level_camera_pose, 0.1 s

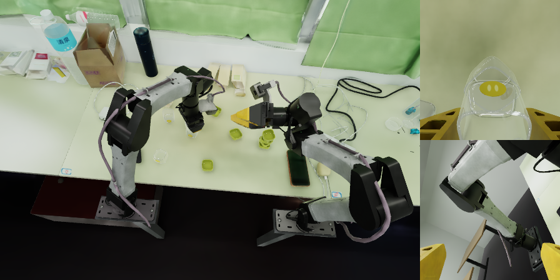R 91 559 382, -100 -7 -4, -9 88 47, 79. L -55 778 494, -1 100 -2, 47 -1 -88, 46. Camera 852, 2 88 48, 100 -2 0
R523640345400493496491588547079 L486695373499600498547499412046

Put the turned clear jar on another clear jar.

R523640345400493495491588547079 L486696373499600498547499412036
